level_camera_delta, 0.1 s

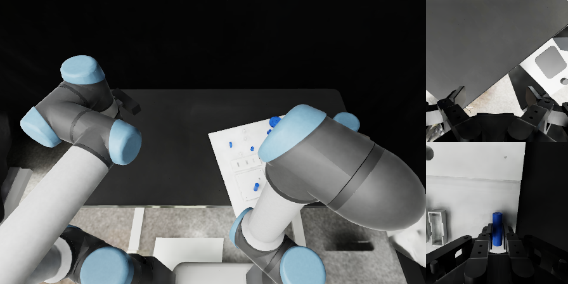R 388 909 465, 0 100 0, 94 0 34, 13. L -284 654 407, -2 100 -4, 75 -1 -66, 85. Camera 942, -1 84 54, 100 1 0

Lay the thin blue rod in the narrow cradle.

R501493501500500500487 L500500500
